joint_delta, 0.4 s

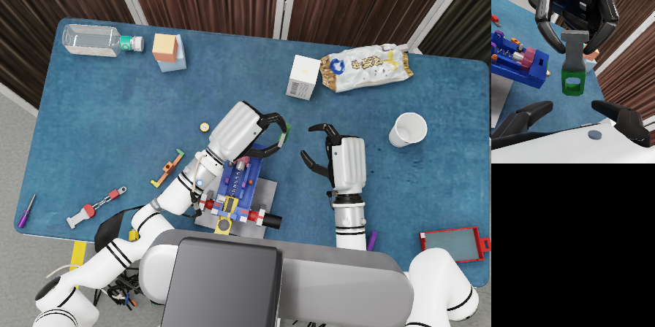R joints 51 -99 -3 -87 -53 98 12, 457 -117 202, 38 85 -36, 84 -15 53, 43, tips -10 68 130, -9 132 136, -15 88 81, -33 87 76, -52 92 73. L joints -25 -129 -65 -79 -34 -21 154, 448 -62 234, 8 -90 -43, 83 -18 53, 19, tips -7 77 136, -5 120 143, 6 89 89, 23 90 84, 42 97 82. Camera 197 -20 1105, 21 3 -98, 13 -99 0

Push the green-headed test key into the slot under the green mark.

R500500500501500500500506t500501500i500500500r500500500 L485499540499378466584481t500500500i500500500
